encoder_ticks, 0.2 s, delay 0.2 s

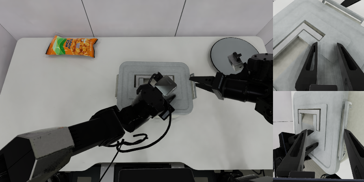R joints 11 90 -61 11 41 44, 314 -164 178, 43 75 -50, 1 -55 -83, 57. L joints -60 109 -73 -7 9 -3, 284 -79 158, 57 -67 -48, -76 -65 0, 31. Camera 77 27 673, 38 0 -92, 0 -100 0
2178,3072,1357,2175,2519,2549,57,1366,3287,1213,1967,2148,2008,31

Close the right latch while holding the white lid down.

2085,3083,1504,1950,2694,2630,56,1363,3292,1213,1973,2144,2005,30
